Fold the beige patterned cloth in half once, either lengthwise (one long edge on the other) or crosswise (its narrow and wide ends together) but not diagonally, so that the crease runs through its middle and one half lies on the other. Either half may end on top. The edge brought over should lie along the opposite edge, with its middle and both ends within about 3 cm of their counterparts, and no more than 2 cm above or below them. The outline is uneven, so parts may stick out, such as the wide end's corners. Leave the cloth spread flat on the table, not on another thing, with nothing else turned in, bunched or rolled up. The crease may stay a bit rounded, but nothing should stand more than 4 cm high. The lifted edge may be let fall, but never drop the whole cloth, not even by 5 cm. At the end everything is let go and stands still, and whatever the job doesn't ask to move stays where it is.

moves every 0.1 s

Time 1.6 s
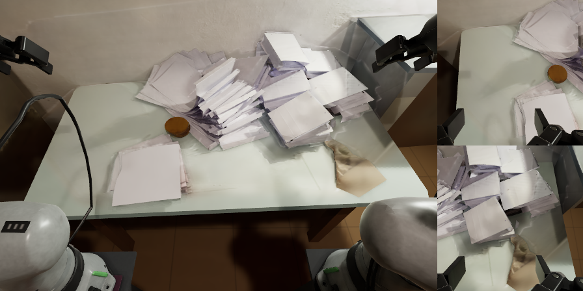C551 R597579370500586550600497504088e586537217 L396580366501586550600499500088e415537214

R505514498498506502460
R511528495495511503460
R513532495494513503460
R518538495493516503466
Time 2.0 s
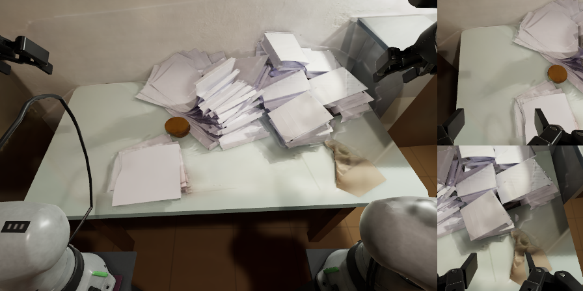C551 R599586368501589546600501496058e585536218 L396580366501586550600499500088e415537214

R520540496493518503476
R519536497494516503487
R519539497494517503500
R520540497494518503500
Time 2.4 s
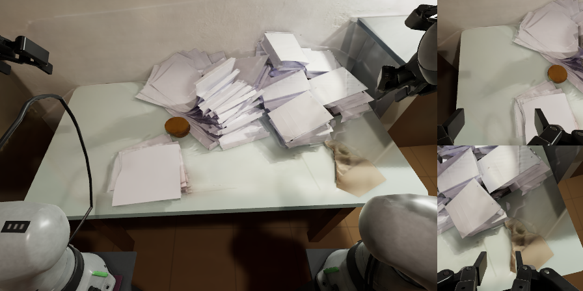C551 R603597366504592539598504481040e581533221 L396580366501586550600499500088e415537214

R517536498494517503500
R518538497494518503500
R519540497493518503500
R517536498494516503500
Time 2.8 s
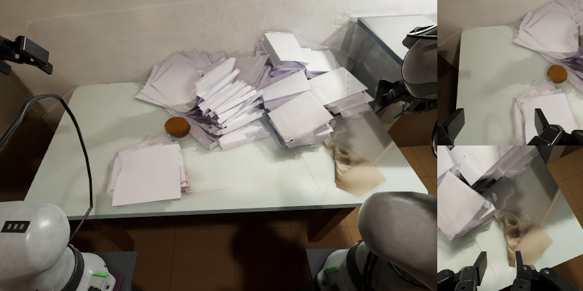C551 R608609364506594532594506465040e578528227 L396580366501586550600499500088e415537214

R518539498493517504500
R518541497493518504500
R517537498494517503500
R518540497493517504500
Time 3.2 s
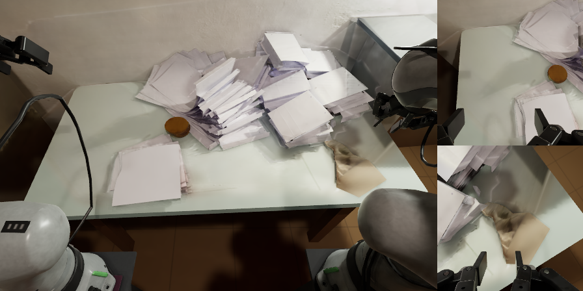C551 R612620362507597525587507451040e576521236 L396580366501586550600499500088e415537214

R518542497493518504500
R517537498493517504500
R518540497493517504500
R518542497492518504500
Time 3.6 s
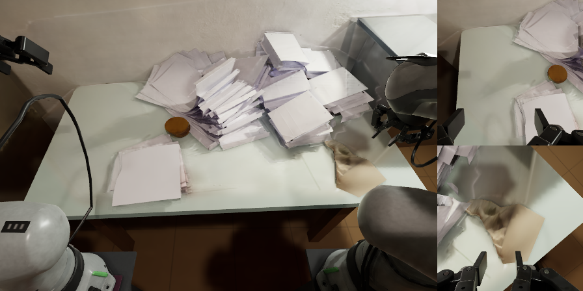C551 R616631360506598517577506437040e577515247 L396580366501586550600499500088e415537214

R517538499493516503500
R518540499492517504500
R517538500493517504500
R517536501493516504500
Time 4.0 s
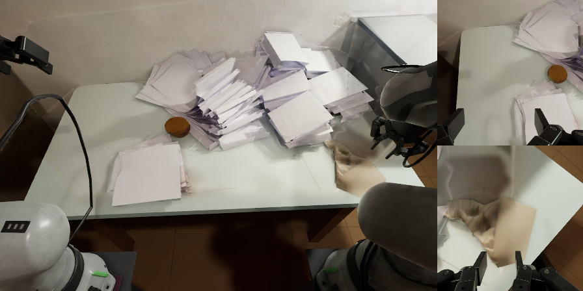C551 R620642358504599510567505425040e580510261 L396580366501586550600499500088e415537214

R514526503495512502500
R512522504495510502500
R511519504496509502500
R511517504497509502500
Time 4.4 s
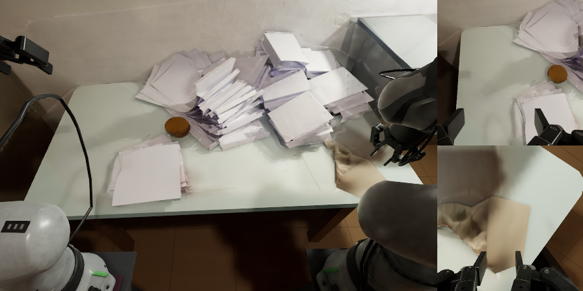C551 R622649357502600504559502420040e583508271 L396580366501586550600499500088e415537214

R510516504497508501500
R509514503498507501500
R508512503498506501500
R508511503498506501500
